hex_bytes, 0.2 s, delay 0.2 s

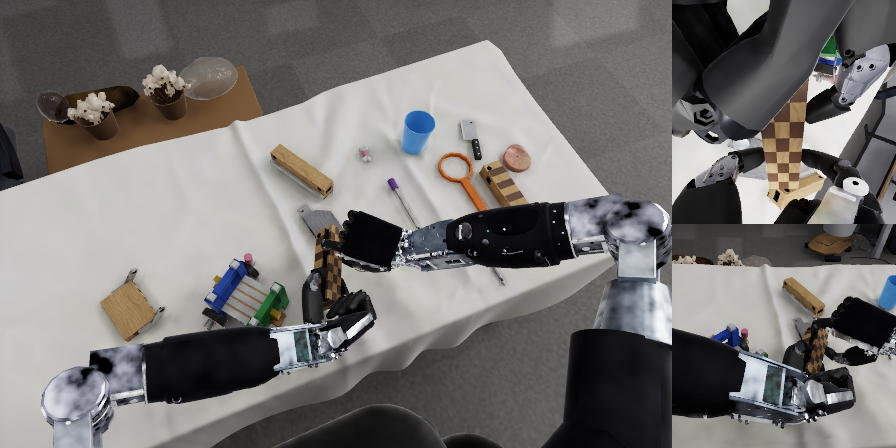R 3 675 284, -65 71 29, -69 -70 17, 29, tips 28 15 144, 16 66 141, 2 26 75, -14 30 76, -32 34 79. L 0 669 239, -2 28 96, 69 70 -18, 29, tips -15 22 141, -5 74 136, 6 33 70, 22 35 69, 39 39 69. Camera 764, 1 89 45, 100 -1 0

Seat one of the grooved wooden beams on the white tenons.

7F1804806800800800FFF80080080080080080080080080080080080080080080080080080080080080096F8007E38067FE826807800800800800800800800800800
